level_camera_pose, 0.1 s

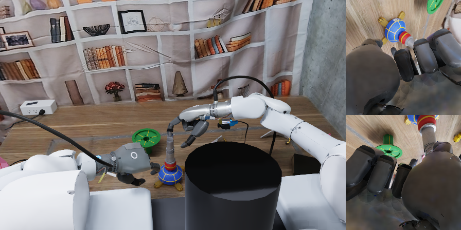R 18 647 726, -40 86 -32, 68 5 -73, 44, tips -35 -146 229, -32 -197 229, -7 -148 128, 12 -151 122, 32 -151 116. L -81 688 606, 10 91 39, 73 -34 60, 24, tips -40 151 230, -41 184 230, -12 147 136, 10 150 133, 29 151 125. Camera 813, 0 59 81, 100 0 0
R504662432460586468568505427044t500500500i500500500m500500500r500500500l500500500 L480672401510591539573466560024t500500500i500500500m500500500r500500500l500500500

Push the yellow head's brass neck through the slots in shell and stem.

R504662432460586469568505427047i500501500 L471670399506593536566469568025
